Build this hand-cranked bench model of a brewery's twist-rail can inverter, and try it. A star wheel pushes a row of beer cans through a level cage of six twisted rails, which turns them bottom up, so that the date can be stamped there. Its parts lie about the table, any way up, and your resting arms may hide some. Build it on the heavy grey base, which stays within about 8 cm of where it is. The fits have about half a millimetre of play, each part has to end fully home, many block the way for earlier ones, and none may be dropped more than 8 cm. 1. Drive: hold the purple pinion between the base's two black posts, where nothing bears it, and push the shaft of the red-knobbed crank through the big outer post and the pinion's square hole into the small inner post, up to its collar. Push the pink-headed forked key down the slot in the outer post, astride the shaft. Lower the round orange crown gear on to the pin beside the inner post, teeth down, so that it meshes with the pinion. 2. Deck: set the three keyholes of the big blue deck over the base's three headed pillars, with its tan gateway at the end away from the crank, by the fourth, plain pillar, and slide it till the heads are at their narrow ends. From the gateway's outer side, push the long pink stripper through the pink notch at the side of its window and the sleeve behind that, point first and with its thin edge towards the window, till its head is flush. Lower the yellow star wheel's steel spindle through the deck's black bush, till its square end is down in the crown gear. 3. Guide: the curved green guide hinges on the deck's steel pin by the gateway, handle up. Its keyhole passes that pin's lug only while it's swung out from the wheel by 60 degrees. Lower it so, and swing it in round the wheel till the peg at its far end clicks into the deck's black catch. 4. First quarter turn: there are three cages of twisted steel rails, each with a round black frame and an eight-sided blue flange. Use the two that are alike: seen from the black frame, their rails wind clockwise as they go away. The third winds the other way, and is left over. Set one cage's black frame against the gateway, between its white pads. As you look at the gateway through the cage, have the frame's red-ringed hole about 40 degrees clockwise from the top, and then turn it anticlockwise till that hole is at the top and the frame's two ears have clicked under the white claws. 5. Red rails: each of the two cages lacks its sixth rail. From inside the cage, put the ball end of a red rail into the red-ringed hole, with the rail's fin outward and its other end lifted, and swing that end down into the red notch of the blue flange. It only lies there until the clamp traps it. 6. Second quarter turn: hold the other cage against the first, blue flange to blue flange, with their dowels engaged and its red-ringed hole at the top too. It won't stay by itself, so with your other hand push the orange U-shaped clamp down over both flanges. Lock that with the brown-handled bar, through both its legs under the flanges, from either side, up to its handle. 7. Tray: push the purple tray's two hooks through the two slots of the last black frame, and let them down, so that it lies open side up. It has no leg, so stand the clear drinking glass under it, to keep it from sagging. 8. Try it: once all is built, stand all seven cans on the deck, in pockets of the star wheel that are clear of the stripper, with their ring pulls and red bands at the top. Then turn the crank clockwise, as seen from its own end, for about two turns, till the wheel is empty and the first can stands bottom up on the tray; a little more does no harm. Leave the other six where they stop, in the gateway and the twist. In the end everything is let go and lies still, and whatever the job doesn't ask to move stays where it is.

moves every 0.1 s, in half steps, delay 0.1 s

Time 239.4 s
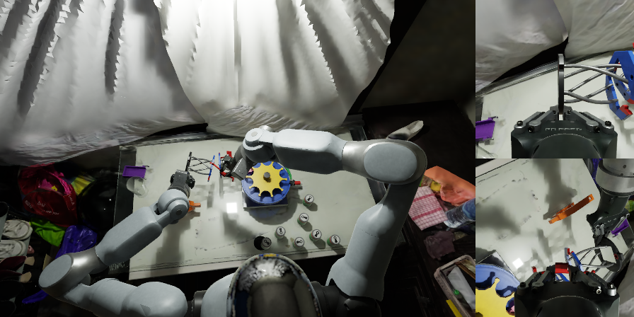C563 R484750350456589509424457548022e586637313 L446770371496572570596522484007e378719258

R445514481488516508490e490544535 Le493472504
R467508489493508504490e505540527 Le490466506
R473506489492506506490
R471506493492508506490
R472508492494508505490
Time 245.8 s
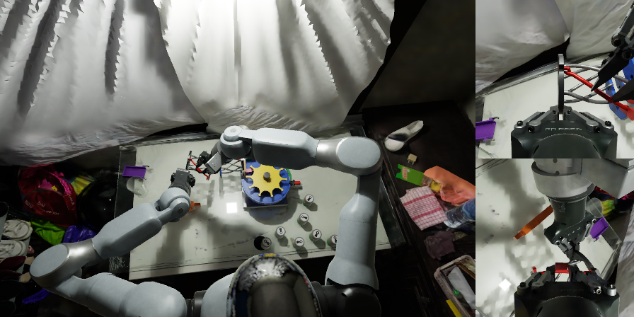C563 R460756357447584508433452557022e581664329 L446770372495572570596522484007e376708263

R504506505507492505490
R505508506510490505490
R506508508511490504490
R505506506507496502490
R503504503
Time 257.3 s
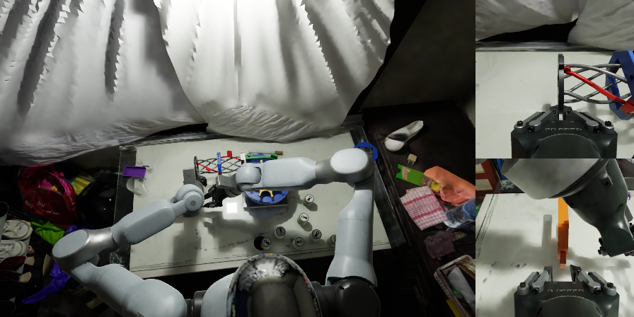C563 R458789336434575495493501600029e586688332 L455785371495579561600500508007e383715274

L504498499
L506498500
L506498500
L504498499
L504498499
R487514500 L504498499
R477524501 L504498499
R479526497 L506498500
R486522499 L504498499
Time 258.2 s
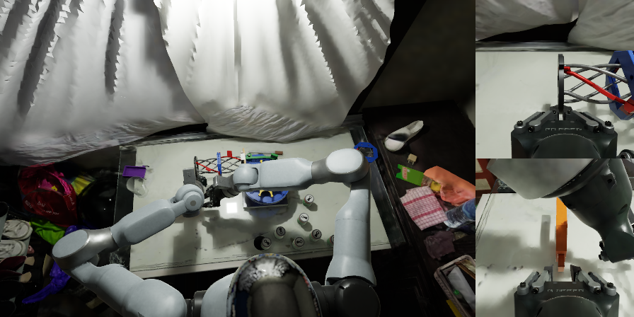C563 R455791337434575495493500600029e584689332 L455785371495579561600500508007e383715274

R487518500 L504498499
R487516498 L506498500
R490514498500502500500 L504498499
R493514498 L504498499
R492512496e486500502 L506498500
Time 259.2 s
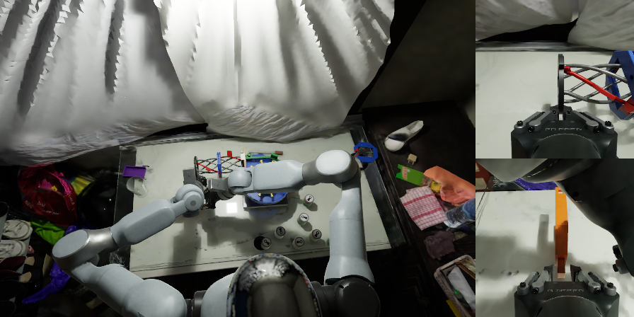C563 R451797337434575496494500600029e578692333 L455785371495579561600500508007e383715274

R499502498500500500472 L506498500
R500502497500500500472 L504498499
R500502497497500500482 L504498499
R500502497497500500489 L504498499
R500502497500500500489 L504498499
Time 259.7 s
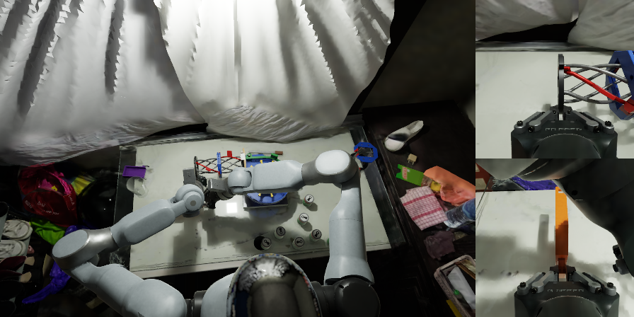C563 R451797337434575496494501600012e577692333 L455785371495579561600500508007e383715274

R500502497500500500489 L504498499
R500502497 L504498499
R502502496 L504498499
R502502496 L504498499
R500502497 L504498499
R499502496 L506498500
R500502494 L504498499
R502502496 L504498499
R500502497 L504498499
R499502496 L504498499
R502502496 L504498499
R502502496 L504498499
R499502496 L504498499
R500502497 L504498499
R502502496 L506498500
R502502496 L506498500
R500502494 L504498499
R500502497 L504498499
R500502497 L504498499
R502502496 L504498499
R502502496 L504498499
R500502494 L504498499
R500502497 L504498499
R500502497 L504498499
R502502496 L504498499
R502502496 L504498499
R503474495500498500490 L504498499
R506448492500496500490 L504498499
R527454482500482500490 L504498499
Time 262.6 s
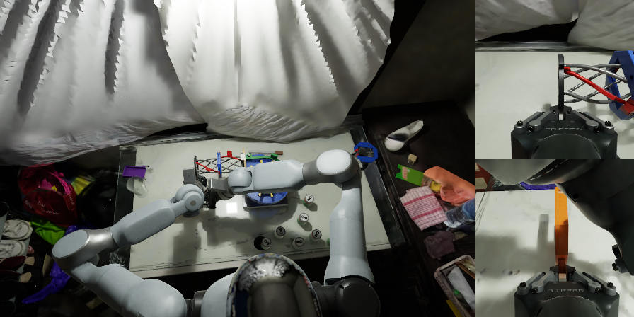C563 R452794337434575495494501600012e578691333 L455785371495579561600500508007e383715274

R552480472498470501490 L504498499
R550500482500480500490 L504498499
R550504482502480499490 L504498499
R557502465500468500490 L504498499
R549504480499478498490e526498494 L504498499
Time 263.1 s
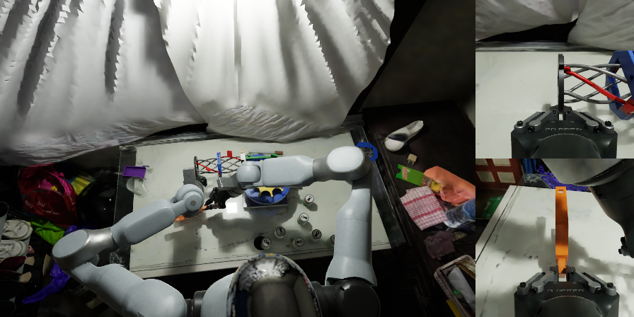C563 R465790328437575479468500595012e585684332 L455785371495579561600500508007e383715274

R548504483499480498490e526502494 L504498499
R556502471498472501490 L504498499
R546504480500480500490 L504498499
R545504483500480500490 L504498499
R548500473500474500490 L504498499
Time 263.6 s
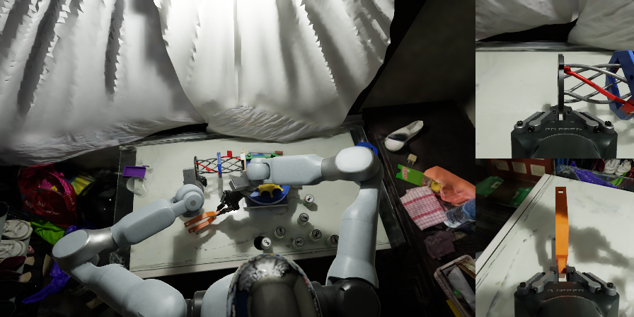C563 R477791323442575468452501588012e590683331 L455785371495579561600500508007e383715274

R549504480500478497490 L504498499
R526502491500488500490 L504498499
R520502493500492500490 L504498499
R525502489500490500490 L504498499
R527502488500488500490 L504498499
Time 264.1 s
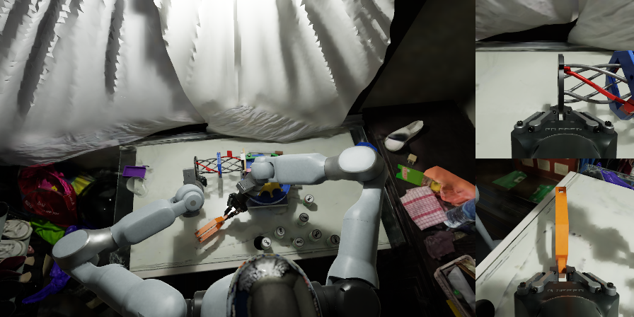C563 R486792319448575459439501579012e591681330 L455785371495579561600500508007e383715274

R522500489500490500490 L504498499
R516500491499492498490 L504498499
R513500494499494498490 L504498499
R512502495500494500490e509506498 L504498499
R513500494500494500490e512506498 L504498499
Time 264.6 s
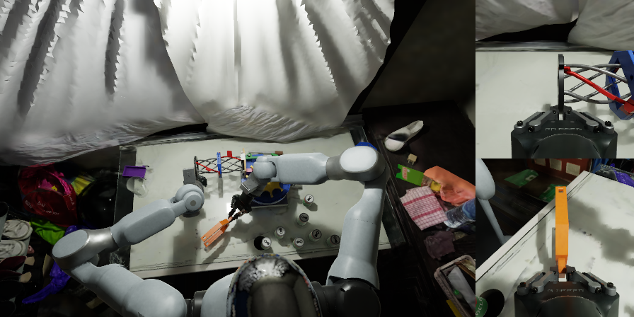C563 R490792317451575455434501575012e592681330 L455785371495579561600500508007e383715274

R510500494500494500490 L504498499
R508500494 L504498499
R505498496 L504498499
R502498496 L504498499
L504498499
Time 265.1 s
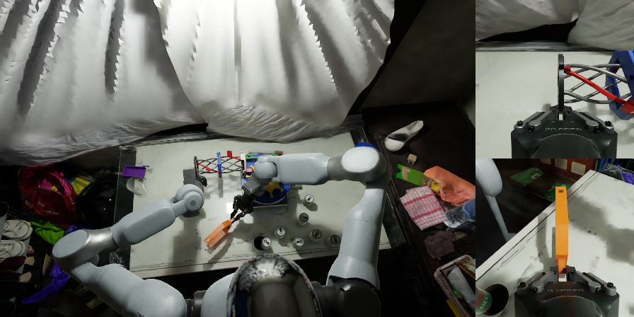C563 R493792316453575454431501573012e593681329 L455785371495579561600500508007e383715274

L504498499
L504498499
L504498499
L504498499
L504498499
L504498499
L504498499
R498508501 L504498499
R500516503502500499490 L504498499
R500518500503500497490 L504498499
R500516500 L504498499
R500514497500500497490 L504498499
R500516497 L504498499
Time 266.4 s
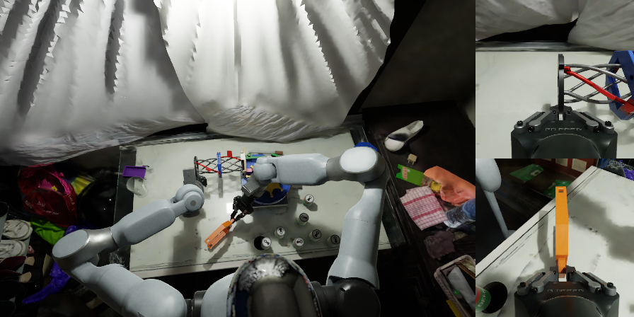C563 R493795316454576455431501572012e592682330 L455785371495579561600500508007e383715274

R500516500 L504498499
R501514502 L504498499
R500508500 L504498499
R500506500 L504498499
R501506502 L504498499
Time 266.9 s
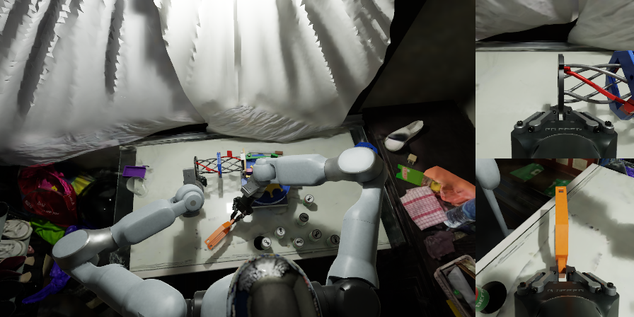C563 R492797316454576455431501572012e591683330 L455785371495579561600500508007e383715274

R501506502 L504498499
R500506500 L504498499
R501506502 L504498499
R501506502 L504498499
R501506502 L504498499
R501506502 L504498499
R503506500 L504498499
R503506500 L504498499
R502504499 L504498499
L504498499
L504498499
L504498499
L504498499
L504498499
R501502502500500500514 L504498499
R500502500500498500508 L504498499
R500500500500498500506 L504498499
R499496498 L504498499
R499496498 L504498499
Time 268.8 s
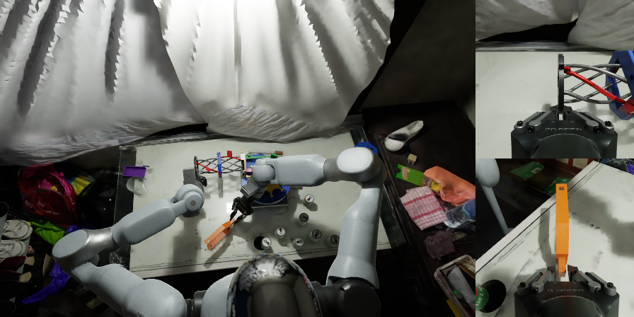C563 R493798316455577455431501572020e592682330 L455785371495579561600500508007e383715274

R497496500 L504498499
R508478509500500500505 L504498499
R518460519500500500505 L504498499
R520452527504500499500 L504498499
R517454523506500498500 L504498499
R506464510512500490500 L504498499
R498476501520500483500 L504498499
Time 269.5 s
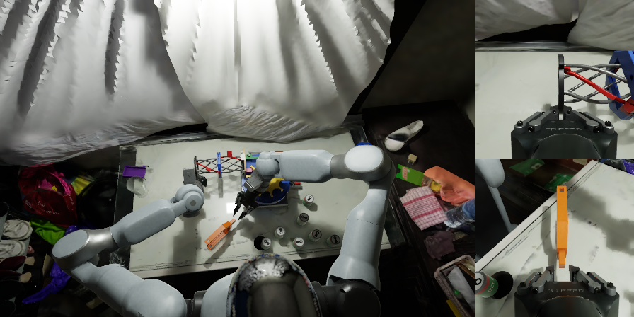C563 R498790321458582460432502573024e594676328 L455785371495579561600500508007e383715274

R494484492512496490500 L504498499
R495490491 L504498499
R497494500e507506499 L504498499
R498494501e507506499 L504498499
R497494500 L504498499
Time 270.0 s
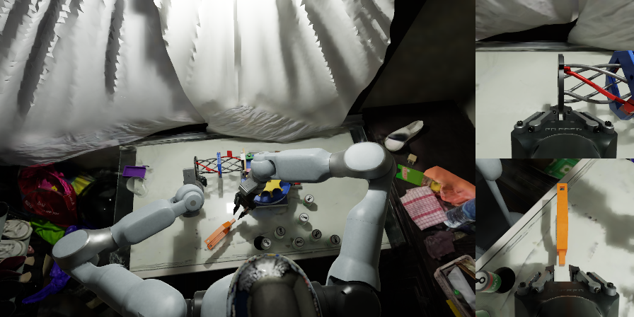C563 R497789320463586464431501572024e592672328 L455785371495579561600500508007e383715274

R497494500 L504498499
R497494500 L504498499
R497494500 L504498499
R497494500 L504498499
R497496500 L504498499
L504498499
L504498499
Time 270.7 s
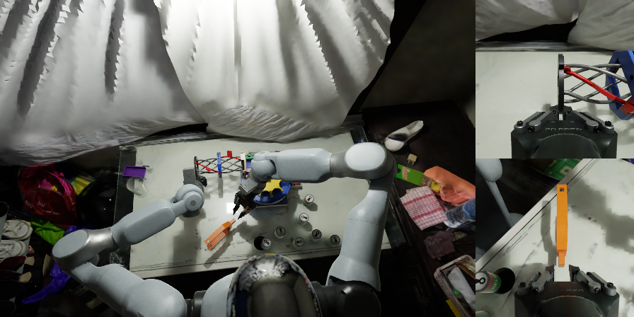C563 R497789320463585463431501572024e592672328 L455785371495579561600500508007e383715274

L504498499
R492514494 L504498499
R485526489500502503500 L504498499
R487528485 L504498499
R494524487 L504498499
R494522490 L504498499
R495522491 L504498499
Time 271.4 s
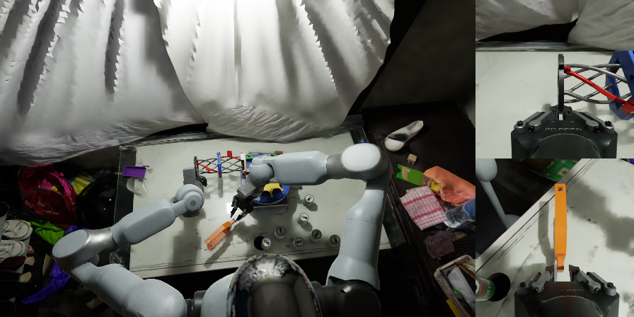C563 R494793318461585464431500573024e591676329 L455785371495579561600500508007e383715274

R496518493e501524504 L504498499
R498516494e503524503 L504498499
R494512492 L504498499
R496508498 L504498499
R496508498 L504498499
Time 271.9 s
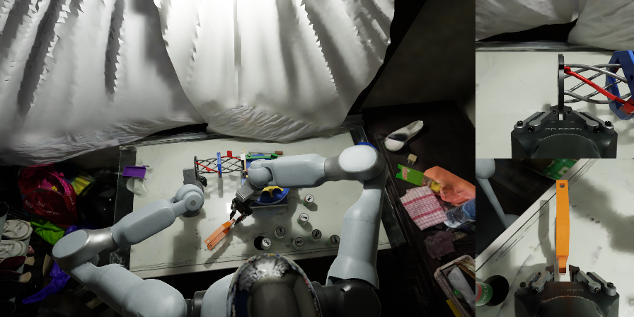C563 R493797317462585463431500573024e590679330 L455785371495579561600500508007e383715274

R495510497 L504498499
R496508495 L504498499
R499504498 L504498499
R500504500502500499476 L504498499
R500504500502500499476e503510500 L504498499
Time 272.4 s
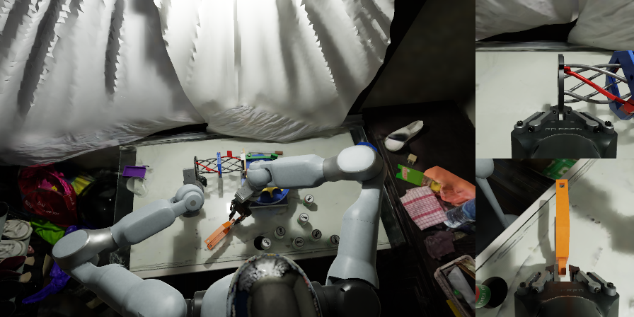C563 R493798316462585464431500573015e590680330 L455785371495579561600500508007e383715274

R499502498500500500486e506510500 L504498499
R500502497500500500489 L504498499
R502502499499500498489 L504498499
R502502499499500498489 L504498499
L504498499
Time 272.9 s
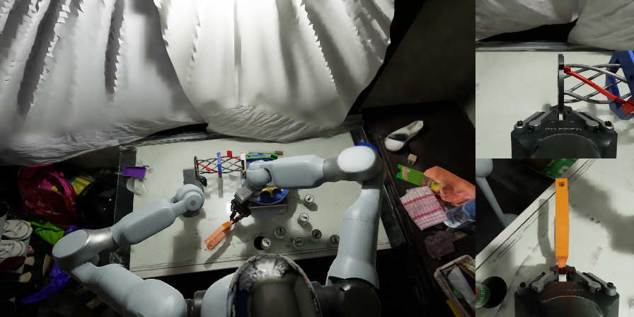C563 R492798316462585464431500573012e590681330 L455785371495579561600500508007e383715274

L504498499
L504498499
L504498499
L504498499
L504498499
L504498499
L504498499
R502474499 L504498499
R503446497500504500490 L504498499
R500452494501518502490 L504498499
R504480489501530502490 L504498499
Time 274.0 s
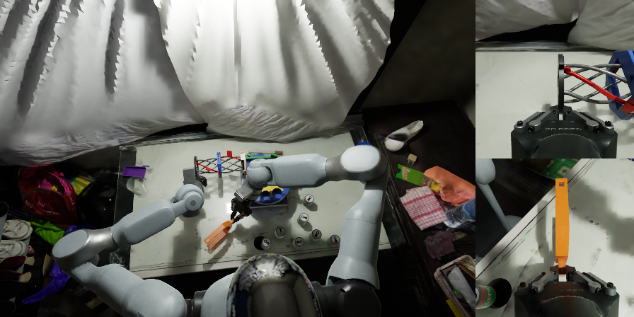C563 R493793316461585465434501576012e593679329 L455785371495579561600500508007e383715274

R508498478498534501490 L504498499
R506498476498536501490 L504498499
R506500476498534501490 L504498499
R505500475500534503490 L504498499
R505500478500532503490 L504498499
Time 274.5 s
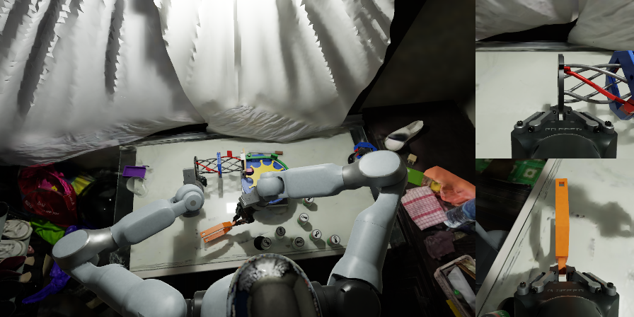C563 R493793314452586482466500594012e605680325 L455785371495579561600500508007e383715274

R505498475498526501490 L504498499
R501496483498522501490 L504498499
R501496486500520503490e505484496 L504498499
R502498487500522503490e499476498 L504498499
R507500486500522500490 L504498499
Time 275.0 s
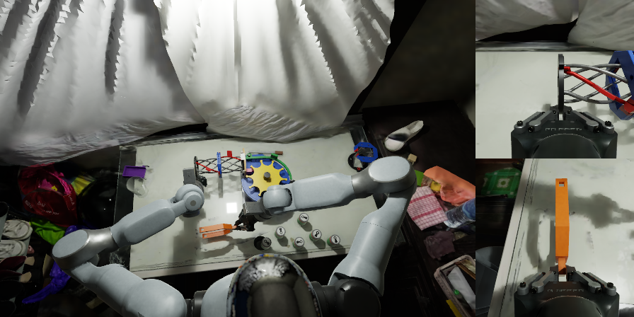C563 R493793311448585492486501599012e610683322 L455785371495579561600500508007e383715274

R504498489500512500490 L504498499
R501498492e491484502 L504498499
R498496501e488480505 L504498499
R500496503 L504498499
R498496501 L504498499
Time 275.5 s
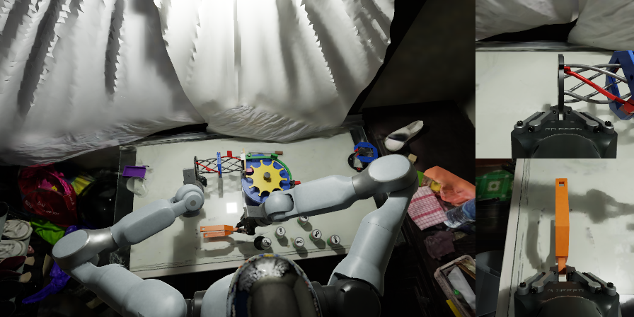C563 R494794309448585496493501600012e610680322 L455785371495579561600500508007e383715274

R498496501 L504498499
R498496501 L504498499
R498496501 L504498499
R498496501 L504498499
R498496501 L504498499
L504498499
L504498499
L504498499
L504498499
R501508502 L504498499
R501514502 L504498499
R501518502e479490510 L504498499
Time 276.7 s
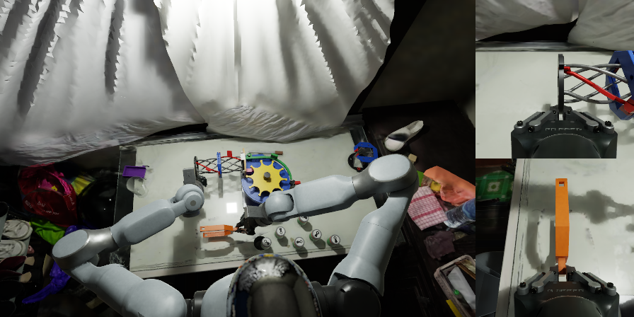C563 R494794309447585496493501600012e609680322 L455785371495579561600500508007e383715274

R500516500e475484511 L504498499
R503512503 L504498499
R503512503 L504498499
R500514503 L504498499
R500512500e482492507 L504498499
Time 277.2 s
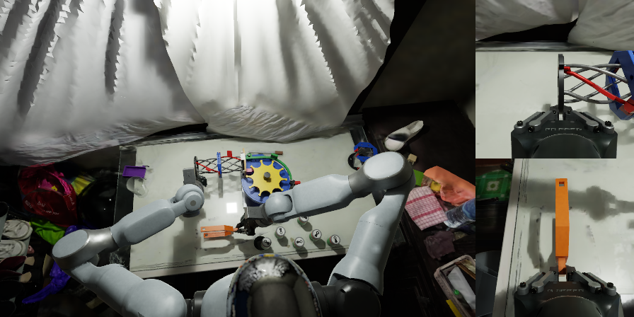C563 R494797310447585496494501600012e606678324 L455785371495579561600500508007e383715274

R500506500e484488506 L504498499
L504498499
L504498499
L504498499
L504498499
L504498499
L504498499
L504498499
R500502500500500500514 L504498499
R500502500500500500508 L504498499
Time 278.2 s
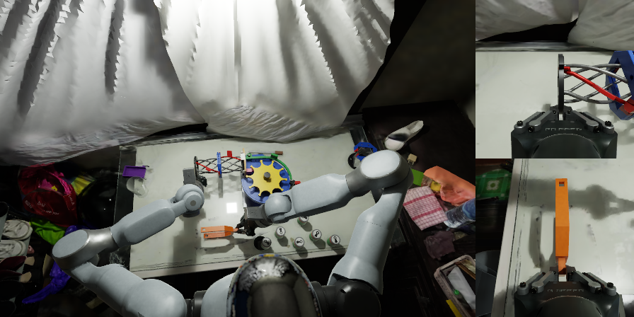C563 R494798310447585496493501600013e604677324 L455785371495579561600500508007e383715274

R500500500499500498506 L504498499
L504498499
L504498499
L504498499
R512476498 L504498499
R526454499 L504498499
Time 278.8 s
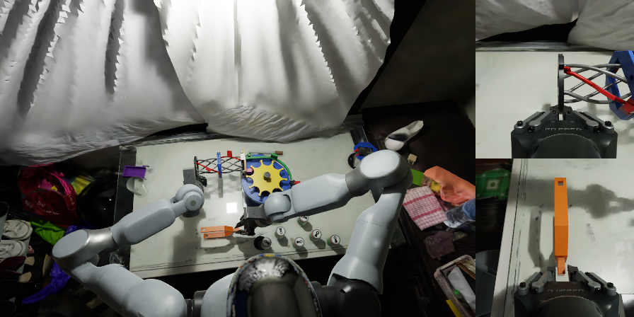C563 R494797310448585495493501600020e606677324 L455785371495579561600500508007e383715274

R528454502499502511505 L504498499
R526464499500502521505 L504498499
R524486498498504528500 L504498499
R516496497496502532500 L504498499
R517510496495502528500 L504498499
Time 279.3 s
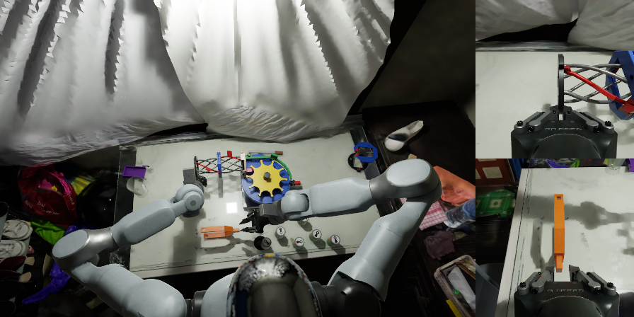C563 R499787310432573495493501600024e620676314 L455785371495579561600500508007e383715274

R516514500497502524500 L504498499
R514514498497500521500 L504498499
R512512498498500510500 L504498499
R507508499 L504498499
L504498499
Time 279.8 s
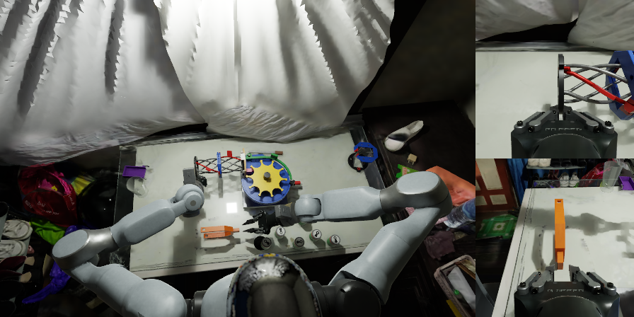C563 R502789311422562494494501600024e627682309 L455785371495579561600500508007e383715274

L504498499
L504498499
L504498499
L504498499
L504498499
L504498499
L504498499
R486512499 L504498499
R475522498501498502500 L504498499
R476520499 L504498499
R481516503 L504498499
R481512503 L504498499
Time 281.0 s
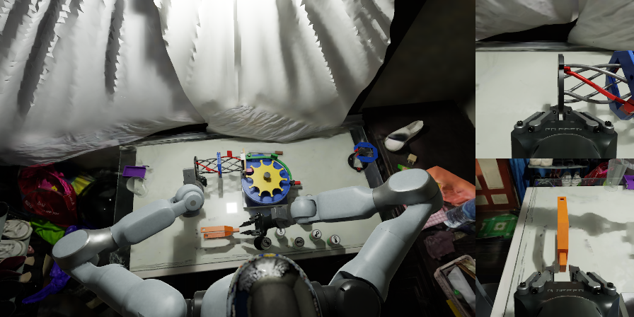C563 R498793309422562493492501600024e624685313 L455785371495579561600500508007e383715274

R483512501 L504498499
R487510503 L504498499
R488508505e479498515 L504498499
R488506505e477494517 L504498499
R494506502 L504498499
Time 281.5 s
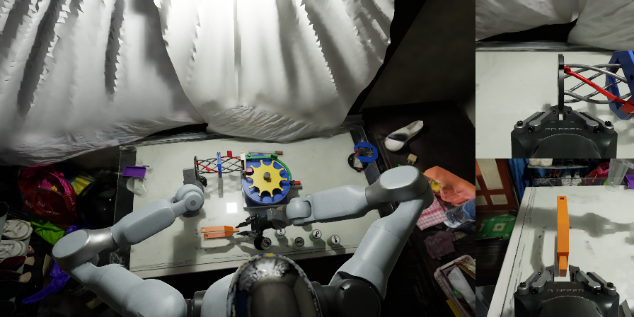C563 R494795309422562493492501600024e620687316 L455785371495579561600500508007e383715274

R495506504 L504498499
R493506504 L504498499
R493506504 L504498499
R495502504e488494508 L504498499
R498500504500502500476e491492505 L504498499
